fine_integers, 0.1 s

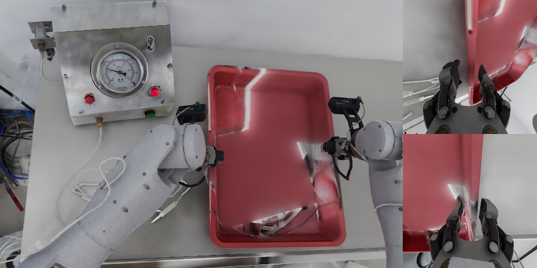R 492 -485 68, 18 -4 -98, -4 -100 3, 39. L 466 -149 71, 9 -44 -89, -3 -90 44, 39. Camera 304 14 862, 27 -17 -95, -4 -99 17
49242,-48485,6815,30960,-568,2824,3900,46580,-14869,7136,26826,-144,1347,3881

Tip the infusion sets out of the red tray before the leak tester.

48650,-47793,10759,30852,-680,3372,7194,46352,-12716,10540,26797,-295,1947,7208
